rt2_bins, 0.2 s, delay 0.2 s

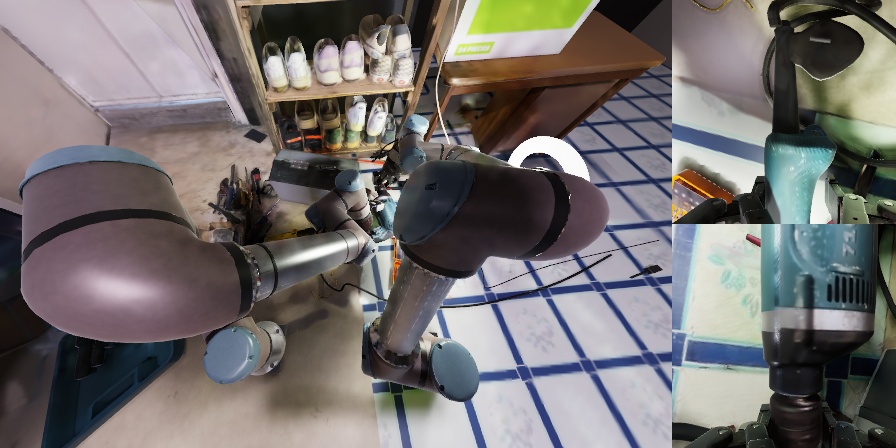R 639 -163 82, -5 21 -98, -24 95 21, 41. L 378 -103 75, -19 -31 -93, 93 24 -27, 51. Camera 77 -3 770, 47 5 -88, 5 -100 -3

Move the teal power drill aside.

0 127 129 138 128 128 128 251 127 130 138 128 128 127 223
